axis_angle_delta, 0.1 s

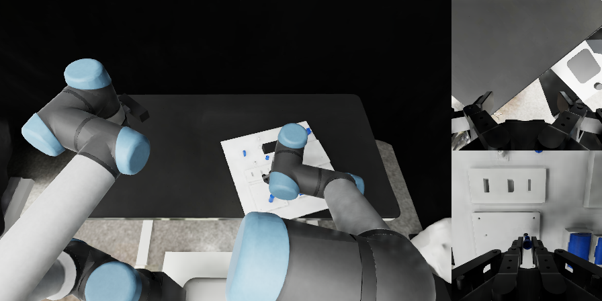R 347 -202 65, 0 0 -100, 28 -96 0, 12. L 326 253 288, -4 2 -100, -66 -75 1, 85. Camera -81 -32 942, 54 1 -84, 0 -100 -1

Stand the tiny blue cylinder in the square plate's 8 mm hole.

right position: 0.0 0.1 -0.3; rotation: 0.36 0.69 0.62 0.1; gripper: 0.0
left position: 0.0 0.0 0.0
